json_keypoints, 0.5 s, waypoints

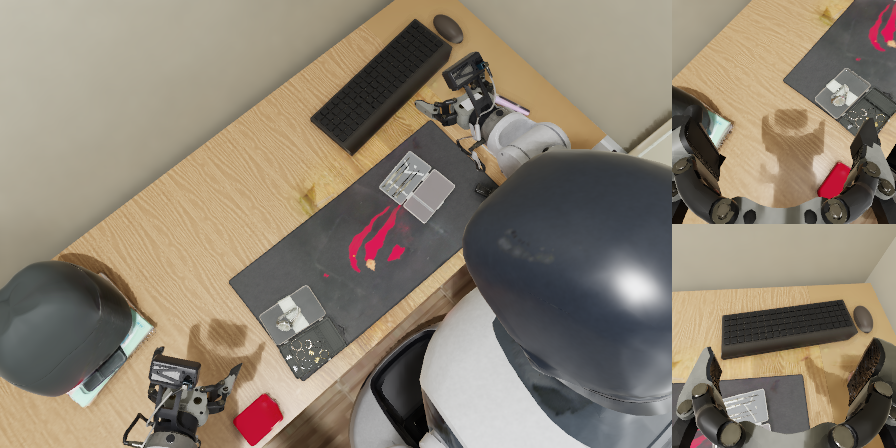R 454 -307 242, 93 -9 -35, -8 -100 4, 121. L 350 350 228, 60 -63 -49, -77 -63 -11, 121. Camera 158 216 1197, 22 -19 -96, -66 -76 0
{"right": {"points": [342.4, -296.3, 284.4, 459.8, -237.0, 239.3, 448.3, -377.1, 244.4]}, "left": {"points": [278.7, 426.1, 286.4, 296.5, 305.4, 219.7, 404.2, 394.5, 235.5]}}

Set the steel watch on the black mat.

{"right": {"points": [337.3, -326.6, 327.0, 469.8, -290.0, 305.8, 433.2, -425.8, 309.5]}, "left": {"points": [308.0, 363.7, 239.5, 274.5, 262.3, 150.3, 407.7, 305.8, 161.7]}}
